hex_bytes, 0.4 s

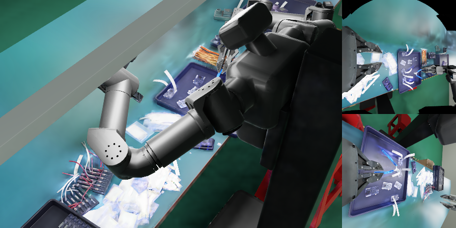R 212 1154 1429, -28 73 -62, -91 -1 41, 10. L -130 1046 1145, 32 83 46, 82 0 -57, 35. Camera 1253, 0 70 71, 100 0 0

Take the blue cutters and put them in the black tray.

6716AA92785E7FA79CFFF800800800800800800AAB
